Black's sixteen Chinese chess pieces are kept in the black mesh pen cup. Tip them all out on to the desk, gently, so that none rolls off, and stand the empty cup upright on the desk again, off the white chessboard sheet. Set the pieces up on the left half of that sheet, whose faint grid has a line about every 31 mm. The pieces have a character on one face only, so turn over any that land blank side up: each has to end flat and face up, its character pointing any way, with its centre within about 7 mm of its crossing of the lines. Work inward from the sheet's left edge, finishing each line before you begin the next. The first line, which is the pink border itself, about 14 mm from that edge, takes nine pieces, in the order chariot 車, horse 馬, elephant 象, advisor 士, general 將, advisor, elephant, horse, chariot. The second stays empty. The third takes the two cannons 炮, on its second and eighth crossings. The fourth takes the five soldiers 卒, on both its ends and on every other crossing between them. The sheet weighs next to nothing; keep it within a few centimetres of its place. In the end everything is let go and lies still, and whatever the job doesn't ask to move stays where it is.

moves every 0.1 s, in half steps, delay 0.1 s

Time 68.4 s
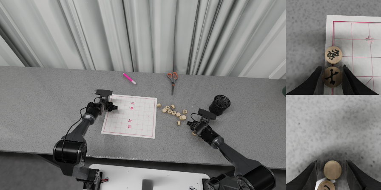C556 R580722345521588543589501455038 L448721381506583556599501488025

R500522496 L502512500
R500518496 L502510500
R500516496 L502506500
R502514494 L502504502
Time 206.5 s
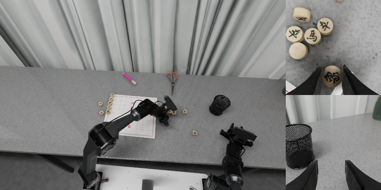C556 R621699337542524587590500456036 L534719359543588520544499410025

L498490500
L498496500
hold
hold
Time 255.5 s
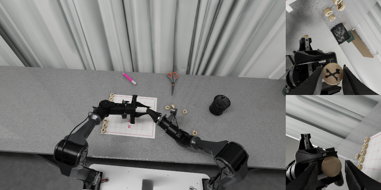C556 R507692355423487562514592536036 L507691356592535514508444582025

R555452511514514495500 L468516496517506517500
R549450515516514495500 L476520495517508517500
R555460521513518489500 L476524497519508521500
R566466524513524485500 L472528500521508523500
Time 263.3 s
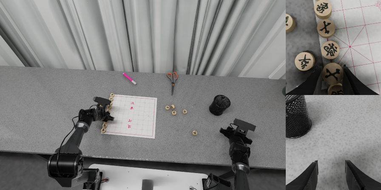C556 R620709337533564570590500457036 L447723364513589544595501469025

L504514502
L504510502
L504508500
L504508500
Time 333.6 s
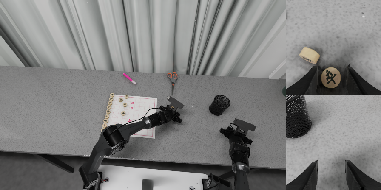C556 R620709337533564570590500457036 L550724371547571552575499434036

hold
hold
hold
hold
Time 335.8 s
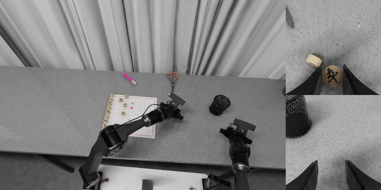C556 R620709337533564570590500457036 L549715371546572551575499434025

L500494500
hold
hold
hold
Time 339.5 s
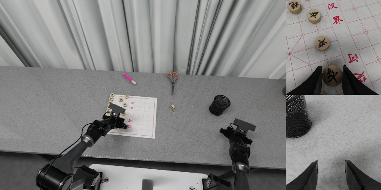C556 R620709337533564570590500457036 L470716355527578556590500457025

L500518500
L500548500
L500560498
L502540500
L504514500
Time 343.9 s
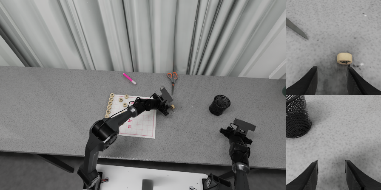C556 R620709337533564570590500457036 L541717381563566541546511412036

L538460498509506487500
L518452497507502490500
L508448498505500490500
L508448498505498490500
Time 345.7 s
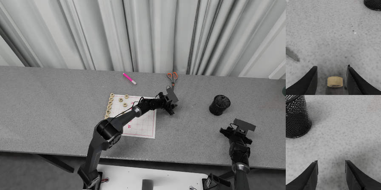C556 R620709337533564570590500457036 L548713380569560541542513410036

L504562500
L502572502498498504500
L500562500
L500540498
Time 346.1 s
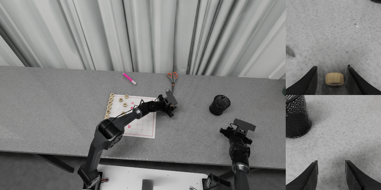C556 R620709337533564570590500457036 L548720381568559542543514411036

L500524496
L502516496
L502516494
L502516494
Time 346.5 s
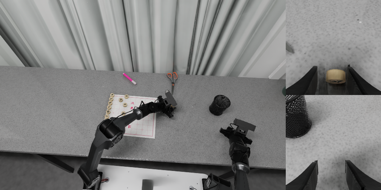C556 R620709337533564570590500457036 L548722381568559544544514411036

L502516494
L502514494
L502510494
L502506494
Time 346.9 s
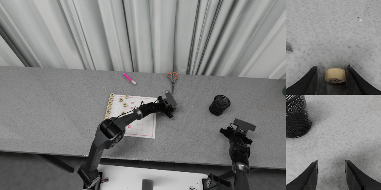C556 R620709337533564570590500457036 L548723381568560543544514411036

L502504494
L502502496
L502502496
hold
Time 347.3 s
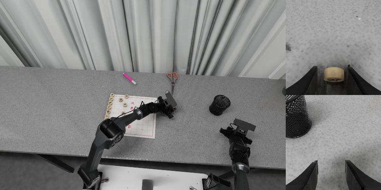C556 R620709337533564570590500457036 L548724381568560542543514411036

hold
hold
L500500500500500500482
L500500500500500500482
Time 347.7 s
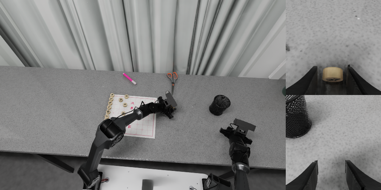C556 R620709337533564570590500457036 L548724380568560542543514411032

L500500502500500500491
L500500500500500500494
L500500500500500500494
L500500500500500500494
L498476500500500500504
L500452500
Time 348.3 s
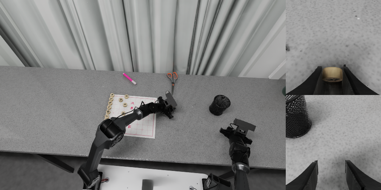C556 R620709337533564570590500457036 L548724380568561542543513411025

L500432500
L500414500
L500428504504498496500
L500450504506498494500
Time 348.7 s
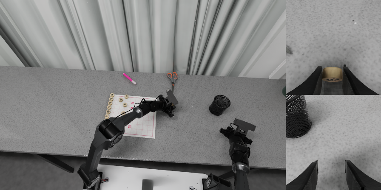C556 R620709337533564570590500457036 L548718380567563540542512410025

L500468506506498494500
L500474506506498496500
L500474506506496494500
L500474508504496494500
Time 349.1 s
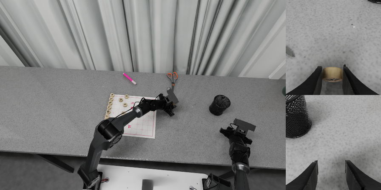C556 R620709337533564570590500457036 L548716379567563539541513410025

L500476508504498496500
L500484506
L500488506
L500492506
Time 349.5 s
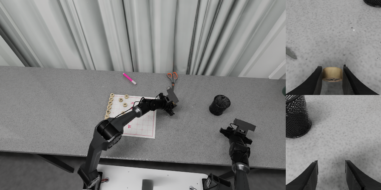C556 R620709337533564570590500457036 L548714380568562540542513410025

L500494506
L500496504
hold
hold
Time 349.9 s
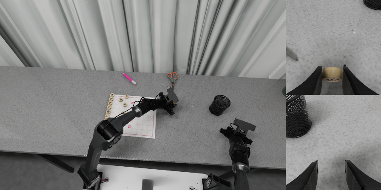C556 R620709337533564570590500457036 L548713380568561541542513410025

hold
L496502502
L494502502498496498500
L488502501494494498500
L480502499486490497500
L472504498480486495500
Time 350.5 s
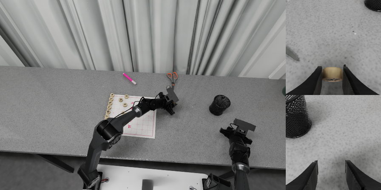C556 R620709337533564570590500457036 L548712380568560542544511411025

L464508496474484496500
L456514495470482496500
L451516491466478494500
L447516489462476494500
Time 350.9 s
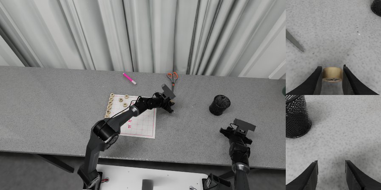C556 R620709337533564570590500457036 L543710381566562542554499416025

L443516487457472493500
L437518484453470493500
L433522482451468493500
L431524478447464493500
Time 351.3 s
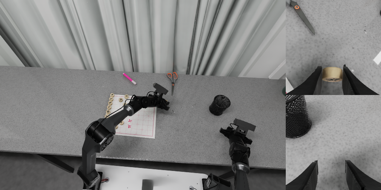C556 R620709337533564570590500457036 L534709380563566540567479429025

L428526476445462491500
L424528473443458491500
L422530469443456491500
L422532465441454492500
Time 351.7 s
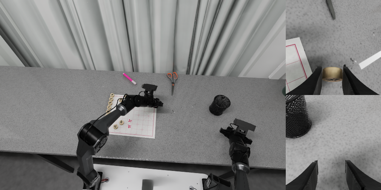C556 R620709337533564570590500457036 L522709378559572536579457456025

L421534461442452494500
L421536457440452494500
L421538453438450494500
L421540449438448494500
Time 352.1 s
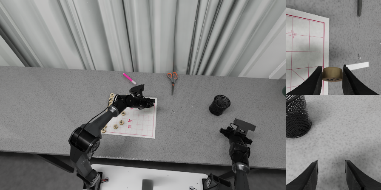C556 R620709337533564570590500457036 L510708374555577533583444494025

L421544445438446494500
L422546441438446496500
L426546438438446496500
L428548436438446498500
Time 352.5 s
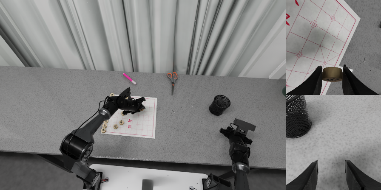C556 R620709337533564570590500457036 L497709368550582529573442536025

L432550434438446498500
L434552430440448500500
L438552430440448500500
L442552429440450500500
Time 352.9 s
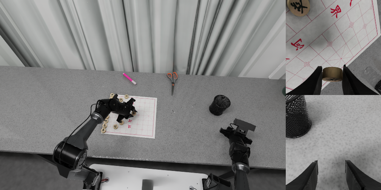C556 R620709337533564570590500457036 L486709360546585525553452570025

L446552429442452500500
L448552429444454501500
L452552429444456503500
L458552430446460503500
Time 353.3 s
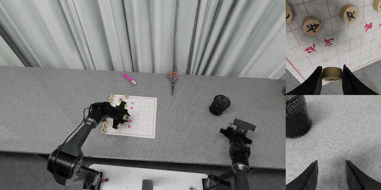C556 R620709337533564570590500457036 L478710353543588521527466590025

L462552432448462503500
L466550434450466503500
L470550438452472503500
L474550441454476503500
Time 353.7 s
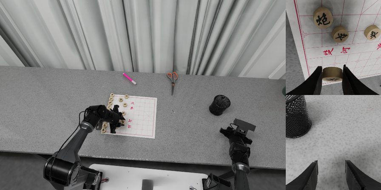C556 R620709337533564570590500457036 L472711347540590518505478598025

L479548447458482505500
L483546451462488504500
L487546457466494504500
L492546460468498504500
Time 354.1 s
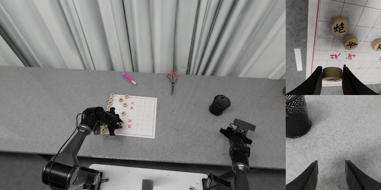C556 R620709337533564570590500457036 L470712343539590516493485599025

L494544464468502506500
L496544466470502506500
L496544466470504506500
L496544468470504504500
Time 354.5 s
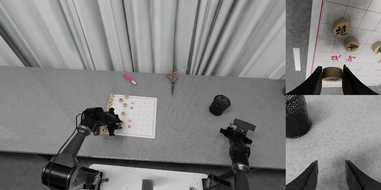C556 R620709337533564570590500457036 L469712343539591516491486599025

L496538472474504504500
L497528480482502503500
L499514488490502501500
L502506494
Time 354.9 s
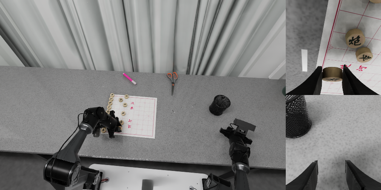C556 R620709337533564570590500457036 L468716340537593506492496600025

L502502496
hold
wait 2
L500512498
L498522498
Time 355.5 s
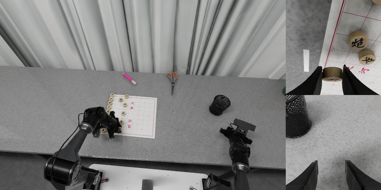C556 R620709337533564570590500457036 L468717339537593504493498600025

L498524500
L498522506
L499518510
L499518510
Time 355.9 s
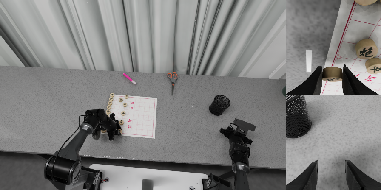C556 R620709337533564570590500457036 L468721337537593502494500600025

L500512508
L500512508
L500514508
L500512508
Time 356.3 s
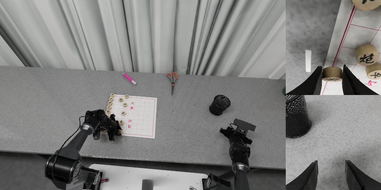C556 R620709337533564570590500457036 L468723337537593502494500600025

L500508508
L500506508
L500504506
L500502506
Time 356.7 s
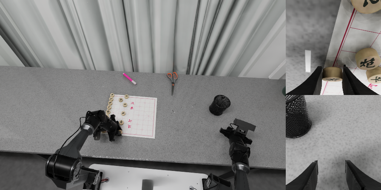C556 R620709337533564570590500457036 L468725338537593503493500600025

L500500506
L500500508
L500500508
L500500506
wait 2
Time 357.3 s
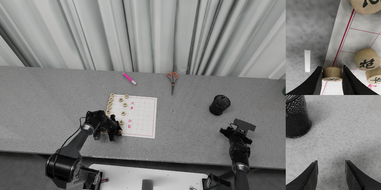C556 R620709337533564570590500457036 L468725338537593503493499600025

hold
L500500500500500502514
L500500500500500502512
L500500500500500500507
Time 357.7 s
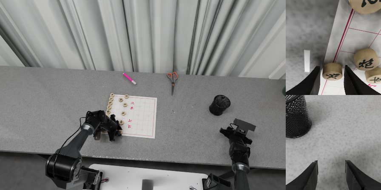C556 R620709337533564570590500457036 L468725338537593504493499600033

hold
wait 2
L498466500
L498432498
L500438498
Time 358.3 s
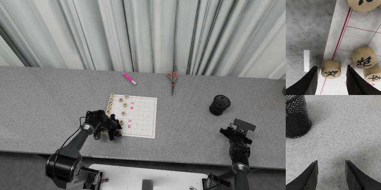C556 R620709337533564570590500457036 L468723339538593504493498600036

L498460494
L498482492
L498488494
L498488496
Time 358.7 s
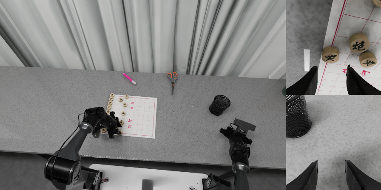C556 R620709337533564570590500457036 L468718339538593504493499600036

L498488496
L498490498
L498494498
hold
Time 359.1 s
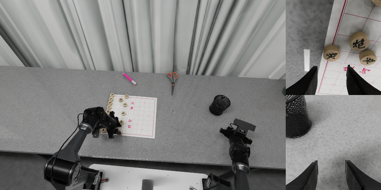C556 R620709337533564570590500457036 L468717339537593504493498600036

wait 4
L500500498504506502500
L500498496510514503500
L502498492514524505500
L501498488520536507500
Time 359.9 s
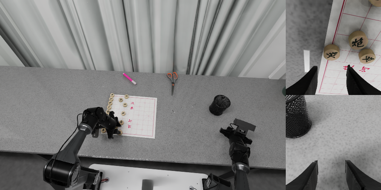C556 R620709337533564570590500457036 L468716338537593506496496600036

L501500486525544509500
L501500484529550508500
L501498484533556510500
L501498486537562512500
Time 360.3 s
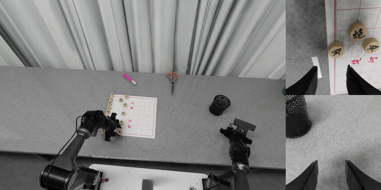C556 R620709337533564570590500457036 L467714335535593508520484597036

L501498486541568516500
L501498486543572517500
L499496488545574517500
L499496490547576519500
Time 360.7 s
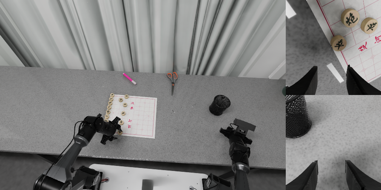C556 R620709337533564570590500457036 L467713331533593514555469578036

L499496490549576521500
L500496492549578523500
L500494494551578523500
L500494496551576523500
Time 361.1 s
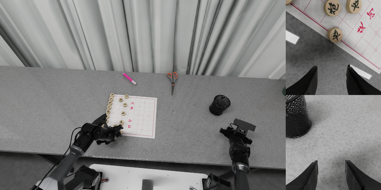C556 R620709337533564569590500457036 L467711327532592522584462539036

L500494498551574523500
L500494502549572523500
L502494504549568523500
L504494506549564523500
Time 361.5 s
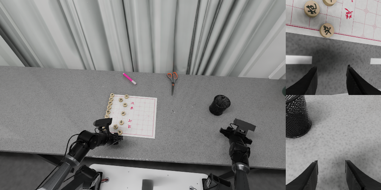C556 R620709337533564569590500457036 L466710323532590531595468493036

L504494508547560521500
L505492510543554519500
L505492512539548518500
L507492514537542516500
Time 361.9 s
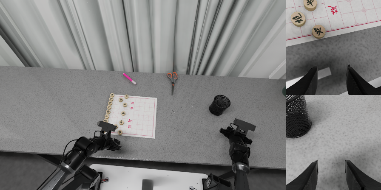C556 R620709337533564569590500457036 L466710320534586537589483457036

L507494516533534514500
L509492519527526510500
L509492521520518505500
L511492523516510501500
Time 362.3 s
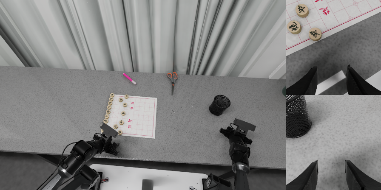C556 R620709337533564569590500457036 L465709319535584541580496441036

L511494523514506499500
L511494523512502497500
L511494523512502497500
L511492523510502497500
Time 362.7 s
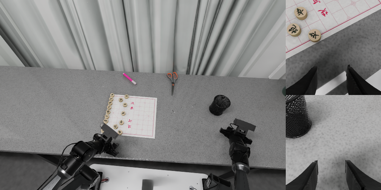C556 R620709337533564569590500457036 L465709319535584542579498438036

L509494519508502498500
L507496516
L505498510
L504500506
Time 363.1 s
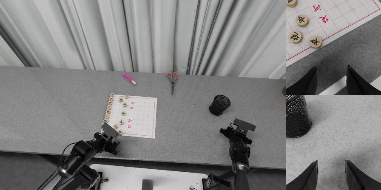C556 R620709337533564569590500457036 L466708321537582545578500437036

hold
hold
hold
hold
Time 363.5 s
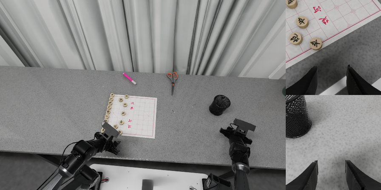C556 R620709337533564569590500457036 L466708322537581545578500437036

hold
hold
hold
hold
